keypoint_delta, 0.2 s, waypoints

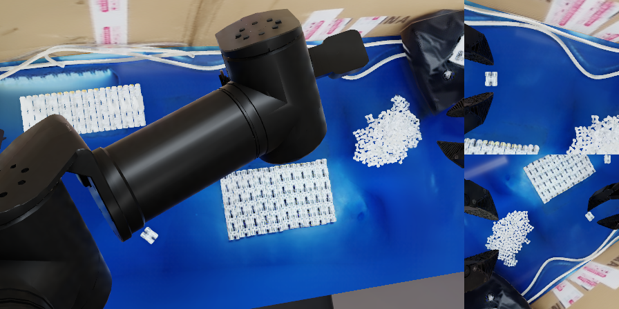R 449 710 145, -32 94 14, 39 0 92, 44. L 206 823 196, 24 97 8, 33 0 -95, 39. Camera 851, 18 97 14, 98 -19 0

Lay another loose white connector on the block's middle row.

R500500500498500496501500505 L500507500502500495499500504
